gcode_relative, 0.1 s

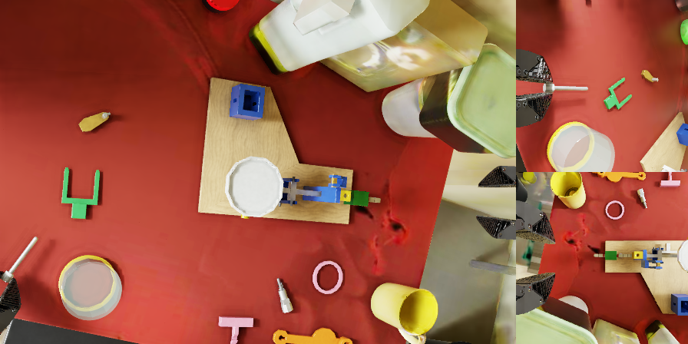R 510 -230 251, -1 6 -100, 98 21 0, 38. L 221 332 34, 63 -21 -75, -30 -95 1, 11. Camera 366 336 868, 12 -35 -93, 28 -89 37

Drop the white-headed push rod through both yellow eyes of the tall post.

T1 G91 G1 X0.0 Y0.0 Z0.0 A0.0 B0.0 C0.0 S39.3
T2 G91 G1 X1.5 Y0.5 Z4.6 A0.0 B-0.2 C0.0 S0.0
